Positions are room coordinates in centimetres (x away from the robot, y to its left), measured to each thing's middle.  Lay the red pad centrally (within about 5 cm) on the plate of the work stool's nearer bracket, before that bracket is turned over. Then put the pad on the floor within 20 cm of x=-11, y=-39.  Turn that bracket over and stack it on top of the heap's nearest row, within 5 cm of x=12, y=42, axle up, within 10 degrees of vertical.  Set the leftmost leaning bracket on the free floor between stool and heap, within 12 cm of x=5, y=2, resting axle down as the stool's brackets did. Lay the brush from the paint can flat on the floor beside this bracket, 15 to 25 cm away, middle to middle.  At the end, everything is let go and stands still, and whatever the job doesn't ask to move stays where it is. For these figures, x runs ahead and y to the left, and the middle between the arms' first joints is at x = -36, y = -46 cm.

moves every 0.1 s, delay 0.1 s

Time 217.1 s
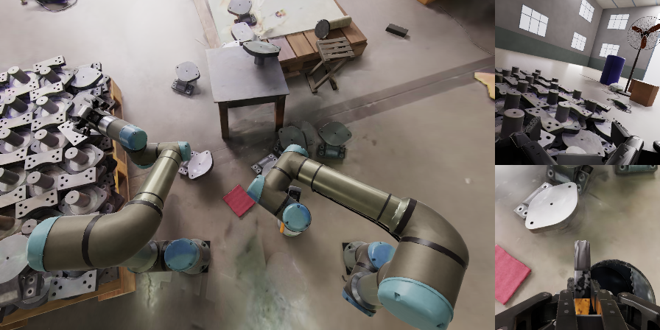C565 R534729311506595530598499482023 L337664384413511548546480587088

R436526559497478500490
R435532563498476501490
R436536567499475501490
R440541568500475501490
R445544568501475501490
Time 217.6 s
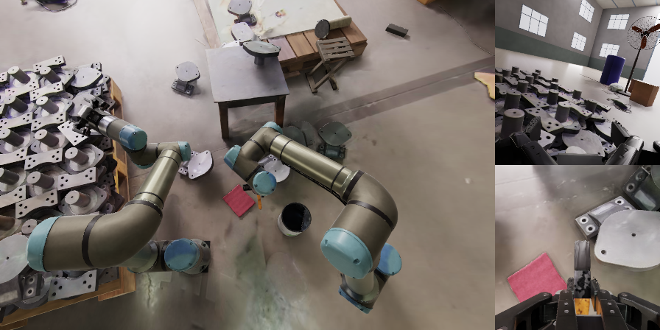C565 R503743340494596528598500520023 L337664384413511548546480587088

R451546565501476501490
R457546561502477501490
R464544555503479501490
R472540547503482501490
R479535538503485501490
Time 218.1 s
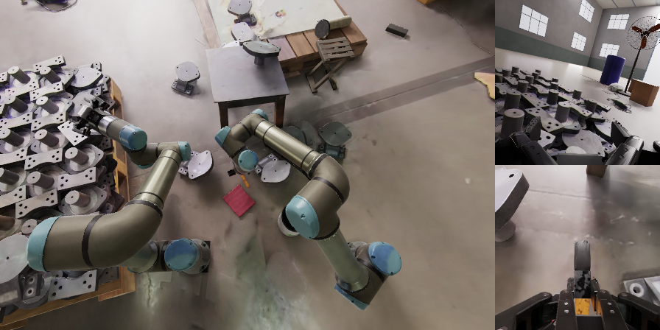C565 R484763366482595527585501553023 L337664384413511548546480587088

R485527528502489500490
R491517517501493500490
R496508508500497500490
R500503502
hold
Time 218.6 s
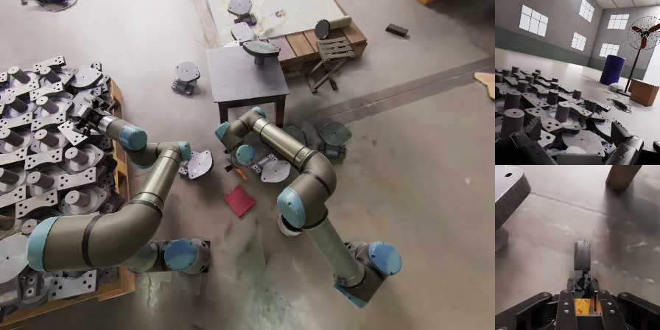C565 R480770374479594527579500561023 L337664384413511548546480587088

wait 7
R500502500
R500503500
R500504500
R500503500
R500503500
R500503500
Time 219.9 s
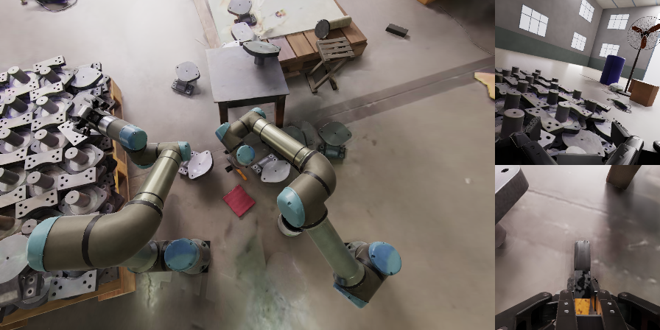C565 R480772374479594527579500561023 L337664384413511548546480587088

R500503500
R500503500
hold
R500502500
R500502500
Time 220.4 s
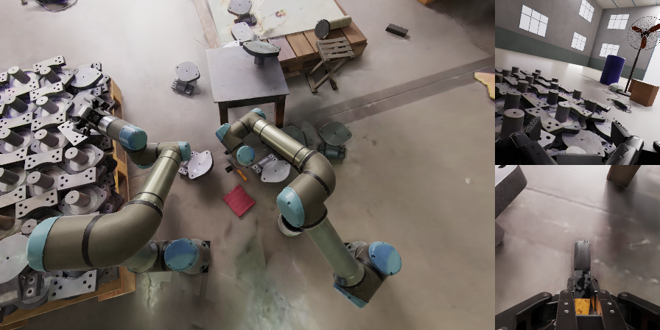C565 R480773374479594527579500561023 L337664384413511548546480587088

R500503500
R500503500
R500503500
hold
hold
